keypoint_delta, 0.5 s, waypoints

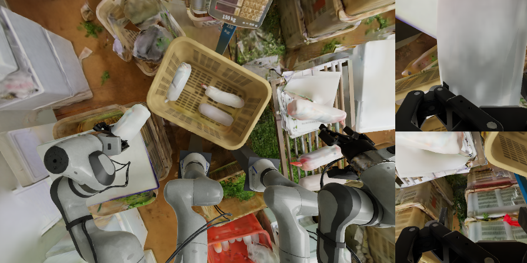R 511 606 -95, 6 89 45, -99 2 10, 87. L -350 729 -148, 0 100 0, -68 1 73, 82. Camera 1051, 0 98 -18, 100 0 0

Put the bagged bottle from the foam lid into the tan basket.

L629561615520499465478499535
